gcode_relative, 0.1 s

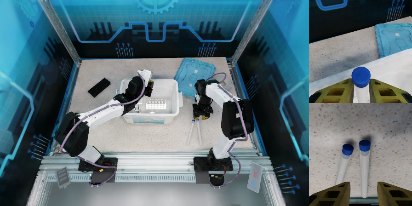R 243 -255 69, -24 0 -97, 0 -100 0, 27. L 392 36 222, 84 -37 -39, -40 -92 1, 14. Camera -165 2 959, 50 0 -87, 0 -100 0

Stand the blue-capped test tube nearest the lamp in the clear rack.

T1 G91 G1 X0.0 Y0.0 Z0.0 A0.0 B0.0 C0.0 S25.7
T2 G91 G1 X-0.2 Y-0.2 Z-4.7 A-0.1 B-0.2 C-0.1 S8.3
